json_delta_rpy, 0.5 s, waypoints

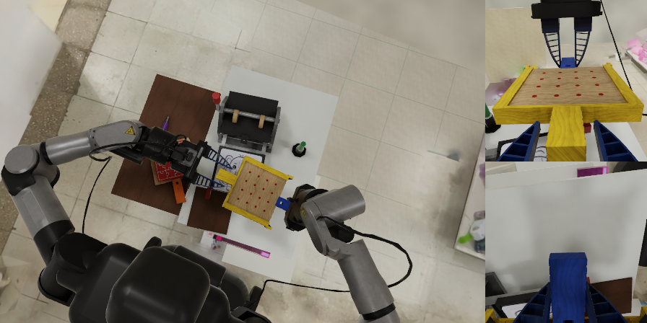R 343 -206 160, 0 17 -99, -100 0 0, 29. L 343 -6 196, 0 -98 -20, -100 0 0, 49. Camera 228 -119 1245, 16 8 -98, 41 -91 0

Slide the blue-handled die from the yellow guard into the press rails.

{"right": {"position": {"x": 0.3, "y": 0.0, "z": 0.1}, "grip": 0.00}, "left": {"position": {"x": -0.2, "y": -1.5, "z": 0.3}, "rotation": {"roll": 0.5, "pitch": 0.2, "yaw": 0.0}, "grip": 0.00}}
